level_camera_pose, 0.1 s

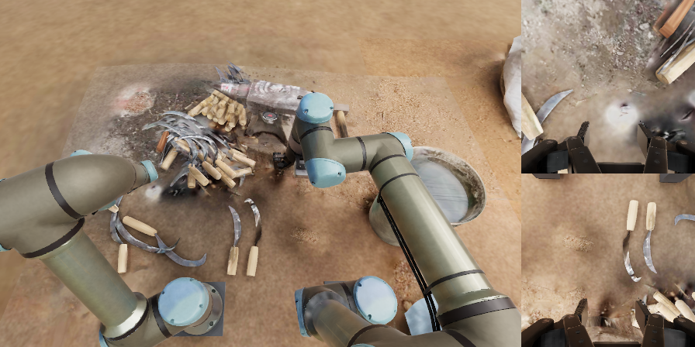R 98 733 450, -7 99 10, -100 -7 1, 58. L -551 1013 566, 6 96 29, 92 -16 35, 58. Camera 1197, 0 86 52, 100 0 0
R524683363493599510400493501058 L362753391506596529592484535058

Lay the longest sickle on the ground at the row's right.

L343762384499595532577480561058
